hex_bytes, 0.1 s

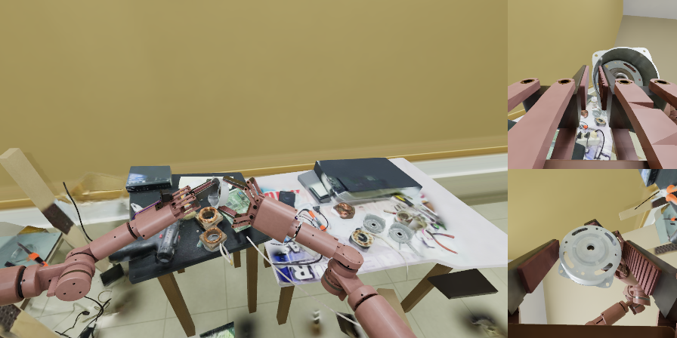R -80 428 432, -88 -15 44, -30 91 -28, 72. L -110 429 454, 84 -22 50, 45 -25 -86, 11. Base. Camera 700, 0 63 77, 100 0 0

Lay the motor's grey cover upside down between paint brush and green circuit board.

8167EF7FE80A81480D9B680080080080080A7FBFFF800800800
